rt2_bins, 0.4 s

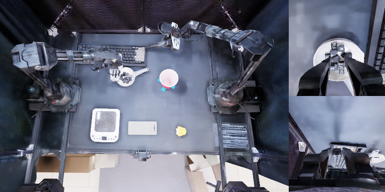R 301 -112 86, 3 63 -78, -100 -1 -4, 23. L 115 139 62, 0 4 -100, 100 -4 0, 21. Camera -254 -15 1004, 25 1 -97, 1 -100 -1

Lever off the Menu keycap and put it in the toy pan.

0 131 127 138 135 126 132 255 173 100 121 127 128 128 255
